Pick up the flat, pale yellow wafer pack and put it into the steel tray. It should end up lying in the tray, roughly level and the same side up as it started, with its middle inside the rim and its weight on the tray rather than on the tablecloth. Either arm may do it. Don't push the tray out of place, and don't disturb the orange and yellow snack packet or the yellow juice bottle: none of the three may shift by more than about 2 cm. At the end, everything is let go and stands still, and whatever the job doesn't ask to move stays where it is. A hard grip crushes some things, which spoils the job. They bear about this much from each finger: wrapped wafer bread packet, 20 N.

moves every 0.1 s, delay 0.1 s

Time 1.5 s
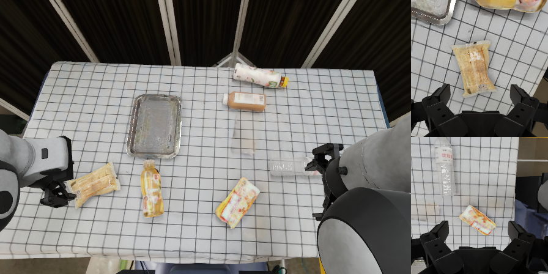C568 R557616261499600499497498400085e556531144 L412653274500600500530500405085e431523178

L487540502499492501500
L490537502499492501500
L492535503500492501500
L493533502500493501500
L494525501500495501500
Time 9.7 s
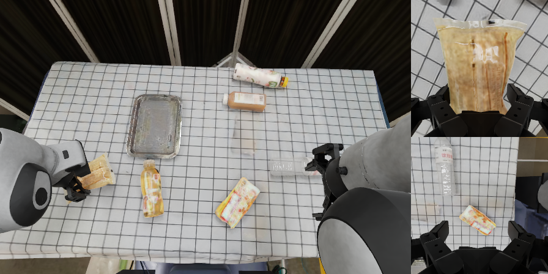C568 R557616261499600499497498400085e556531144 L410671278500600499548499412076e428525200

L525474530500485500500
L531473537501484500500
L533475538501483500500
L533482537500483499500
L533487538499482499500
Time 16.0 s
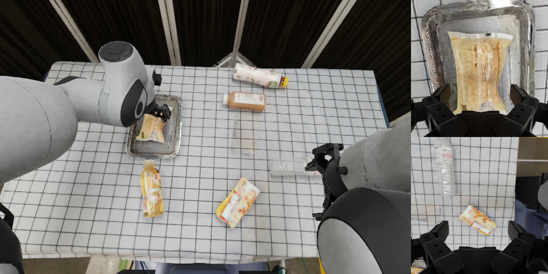C568 R557616261499600499497499400085e556531144 L456669332501600502599500487085e441543235

L498463490
L498485489497501500500
L497498489496501500500
L497501489496501500500
L497500491497501500500
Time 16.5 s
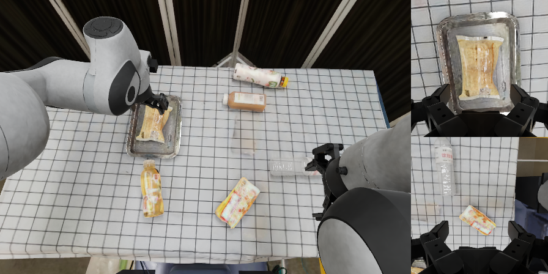C568 R557616261499600499497499400085e556531144 L456660330501600501599499487085e440538229

L498498494
L498497497
L499496498
L499496499
L499496499
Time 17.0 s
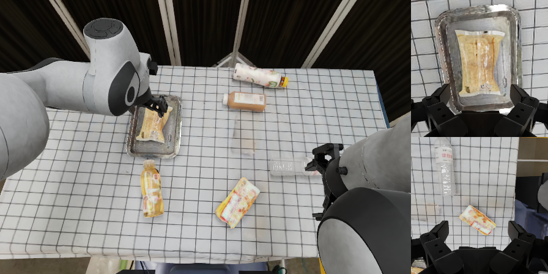C568 R557616261499600499497499400085e556531144 L455661329501600499599499486085e440538228

L499497500
hold
hold
hold
hold
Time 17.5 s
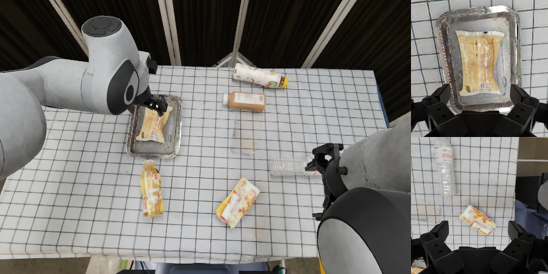C568 R557616261499600499497499400085e556531144 L455660329501600499599499486085e440537228

hold
hold
hold
hold
hold
hold
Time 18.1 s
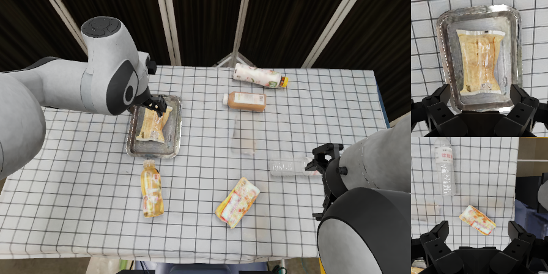C568 R557616261499600499497499400085e556531144 L455660329501600499599499486085e440537228

hold
hold
hold
hold
hold
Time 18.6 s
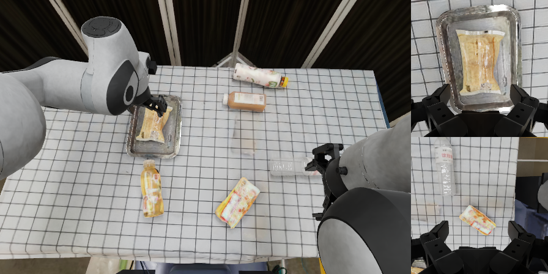C568 R557616261499600499497499400085e556531144 L455660329501600499599499486085e440537228

hold
hold
hold
hold
hold
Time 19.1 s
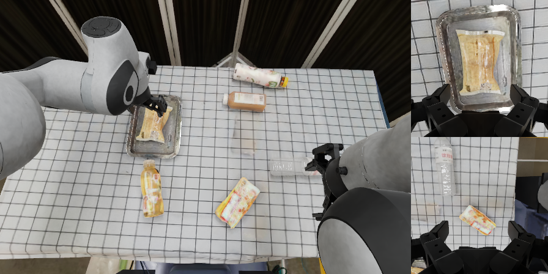C568 R557616261499600499497499400085e556531144 L455660329501600499599499486085e439537228

done
